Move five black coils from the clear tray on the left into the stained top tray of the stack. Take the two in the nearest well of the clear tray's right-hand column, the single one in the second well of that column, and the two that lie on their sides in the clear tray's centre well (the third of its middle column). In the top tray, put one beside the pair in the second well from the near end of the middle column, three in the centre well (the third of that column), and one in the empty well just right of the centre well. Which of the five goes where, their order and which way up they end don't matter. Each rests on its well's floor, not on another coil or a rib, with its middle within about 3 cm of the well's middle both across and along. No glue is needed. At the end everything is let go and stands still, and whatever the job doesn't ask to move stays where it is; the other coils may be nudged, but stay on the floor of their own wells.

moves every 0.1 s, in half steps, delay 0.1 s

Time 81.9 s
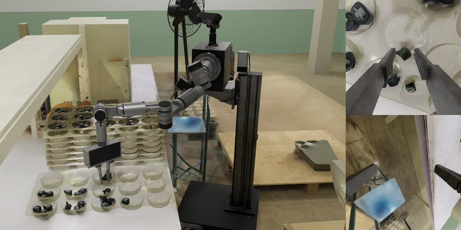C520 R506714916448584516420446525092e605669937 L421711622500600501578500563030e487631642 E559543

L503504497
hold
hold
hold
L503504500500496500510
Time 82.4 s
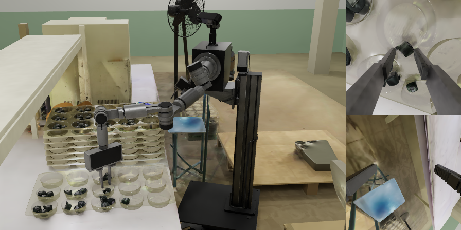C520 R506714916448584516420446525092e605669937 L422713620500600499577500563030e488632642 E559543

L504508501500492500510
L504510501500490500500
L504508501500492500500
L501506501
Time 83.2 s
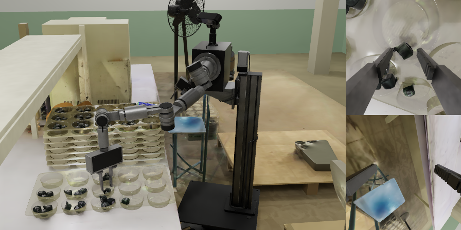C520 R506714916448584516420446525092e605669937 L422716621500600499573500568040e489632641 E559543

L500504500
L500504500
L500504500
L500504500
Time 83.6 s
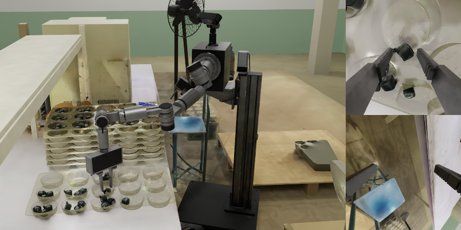C520 R506714916448584516420446525092e605669937 L422717621500600499573500568040e489633642 E559543

L500504500
L500504503
L499504501
L500504500
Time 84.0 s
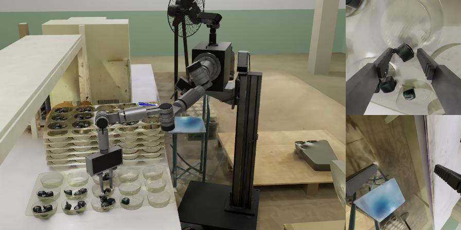C520 R506714916448584516420446525092e605669937 L422718621500600499573500568040e488633642 E559543

L500504500
L500504500
L500504500
hold
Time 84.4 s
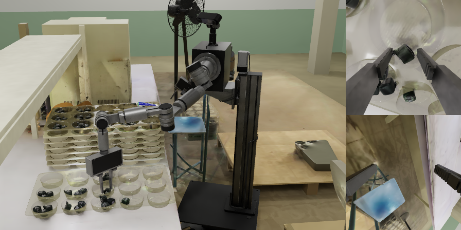C520 R506714916448584516420446525092e605669937 L422719621500600499573501568040e488633642 E559543

hold
hold
hold
L500498500500500500461
L500498500500500500461
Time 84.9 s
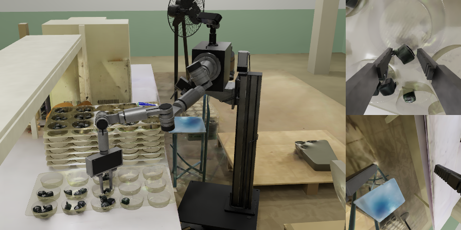C520 R506714916448584516420446525092e605669937 L422719621500600499573500568035e488633642 E559543

L500500500500500500471
L500500500500500500471
L500498500500500500471
L500452500
L500406500
L499392499501494501490
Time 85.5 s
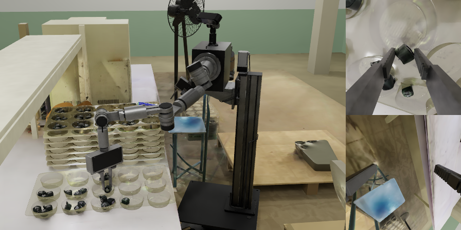C520 R506714916448584516420446525092e605669937 L423713621501600500574499568030e488632642 E559543

L499394499501488501490
L497394500499486501490
L497392503499486501490
L496392507500486500490
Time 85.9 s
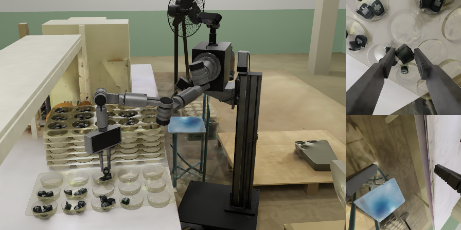C520 R506714916448584516420446525092e605669937 L423690621501600500567500574030e487625640 E559543

L495392509501486501490
L494396524501486501490
L492400537500486500490
L490416560499486501490
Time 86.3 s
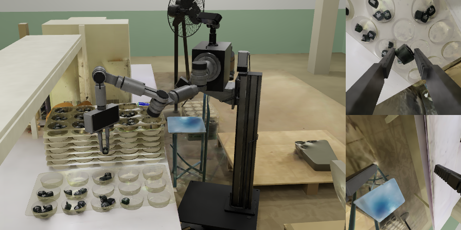C520 R506714916448584516420446525092e605669937 L422668625501600500558499581030e482619643 E559543

L486430578500486503490
L493464545500494500490
L499490510
hold
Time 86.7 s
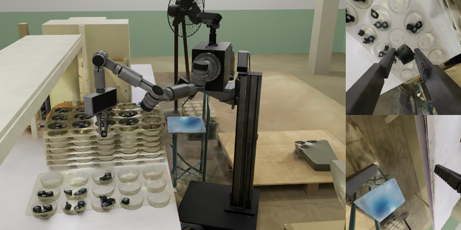C520 R506714917448584516420446525092e605669937 L420656637500600500553500585030e477615647 E559543

hold
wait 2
L492500512501502501490e495498506
L469500545501508501490e479494519
L442500588500516500490e457486539
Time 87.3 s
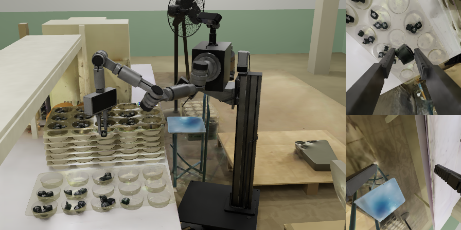C520 R506714917448584516420446525092e605669937 L419656638500600500554500584030e475615648 E559543

L423502631501524501490e441482562
L416502669501530501490e433480579
L421502701501532501490e429476598
L435504725501534501490e432474612
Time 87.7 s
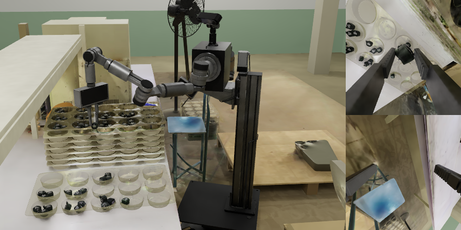C520 R506714916448584516420446525092e604669937 L403657669500600501568500573030e464611662 E559543

L456506737500536500490e439472625
L479508740500534500490e451472633
L502510731500532500490e467472631
L521510710499530499490e479474626
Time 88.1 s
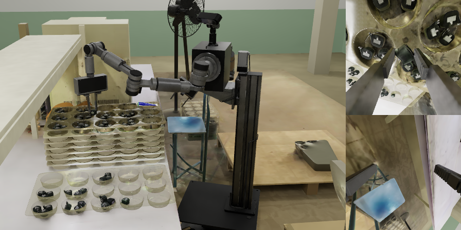C520 R506714916448584516420446525092e605669937 L395659720500600501584500554030e452606688 E559543

L533512683499524499490e490478615
L537512648497518500490e498484592
L533508608497514500490e502488571
L520504560500510500490e503494538
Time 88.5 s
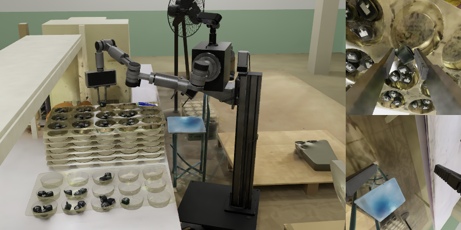C520 R507714917448584517420446525092e605669937 L401662757500600500592500538030e449602710 E559543

L508502521e500498511
hold
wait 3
L500508500
L500516500
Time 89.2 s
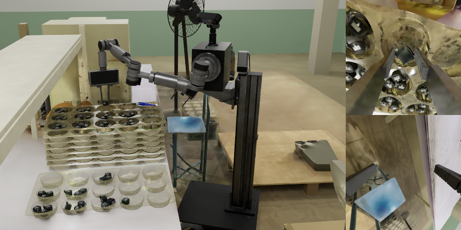C520 R507714917448584517420446525092e606669937 L403662762500600500593500536030e449602715 E559543

L500512500
L500512500
L500514500
L500514500
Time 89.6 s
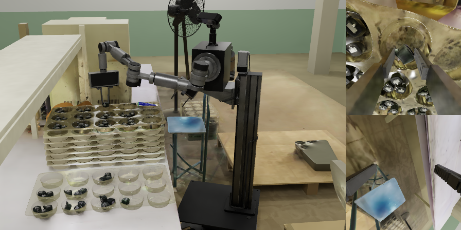C520 R507714917448584517420446525092e606669937 L403665763500600500593500535030e449603714 E559543

L500512500
L500512500
L499510499
L500508500
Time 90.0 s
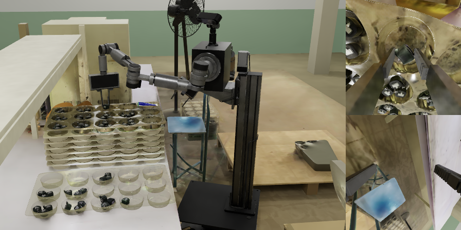C520 R507714917448584517420446525092e606669937 L403668762500600500593500536030e449605713 E559543

L500508500
L500506500
L500506500
L500506500
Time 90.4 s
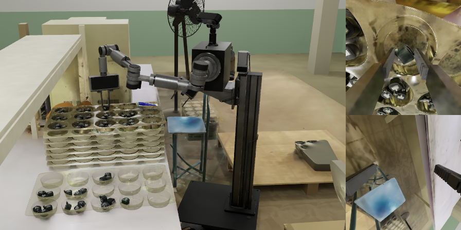C520 R507714917448584517420446525092e606669937 L403670763500600500593500536030e449606713 E559543

L500504500
L500504500
L499504499
L499504499
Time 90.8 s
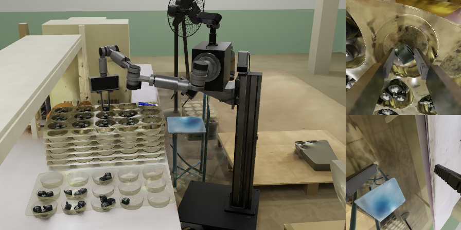C520 R507714917448584517420446525092e606669937 L403671763500600500593500536030e449607713 E559543

L500504500
L500504500
L500504500
L500504500
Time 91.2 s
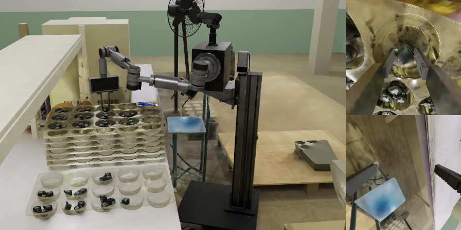C520 R507714917448584517420446525092e606669937 L403672762500600500593500536030e449607713 E559543

L500504500
hold
L500502500
hold
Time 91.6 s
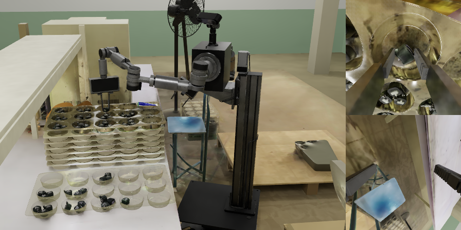C520 R507714917448584517420446525092e606669937 L403673763500600500593500536030e449608712 E559543

hold
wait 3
L500500500500500500514
L500500500500500500506
hold
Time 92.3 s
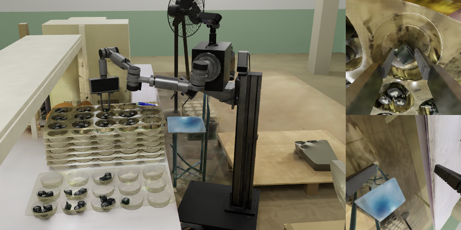C520 R507714917448584517420446525092e606669937 L403673763500600500593500536036e449608712 E559543

hold
hold
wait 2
L500454500
L500410500
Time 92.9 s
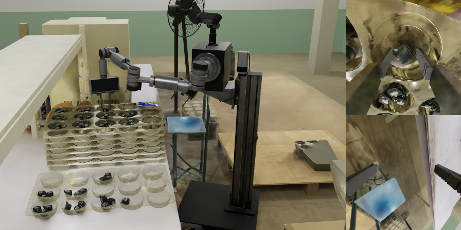C520 R507714917448584517420446525092e606669937 L403672762500600500593500536037e449606713 E559543

L507394487
L516394477
L527410460
L535426448
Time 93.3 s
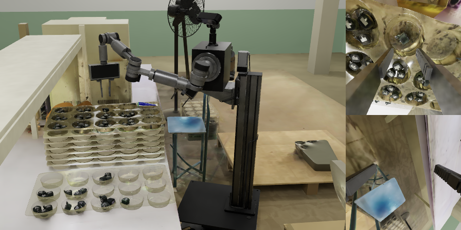C520 R507714917448584517420446525092e606669937 L405651758500600499593500536037e450596712 E559543

L520460467
L504490493
hold
hold
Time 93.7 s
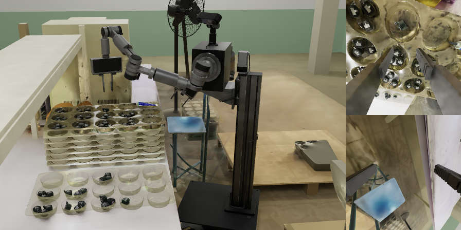C520 R506714917448584516420446525092e605669937 L409643752500600500593500536037e451593705 E559543

hold
hold
hold
hold
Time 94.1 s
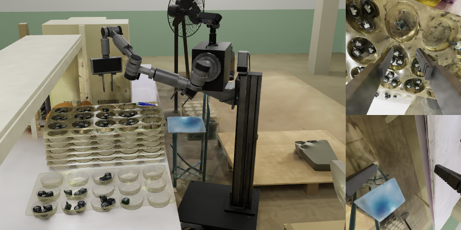C520 R506714917448584516420446525092e605669937 L409643752500600500593500536037e451593705 E559543

hold
hold
hold
hold
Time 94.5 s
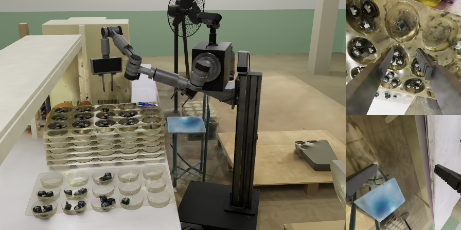C520 R506714917448584516420446525092e605669937 L409643752500600500593500536037e451593705 E559543

hold
hold
hold
hold
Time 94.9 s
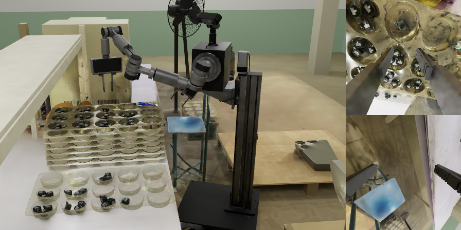C520 R506714917448584516420446525092e605669937 L409643752500600500593500536037e451593705 E559543

done
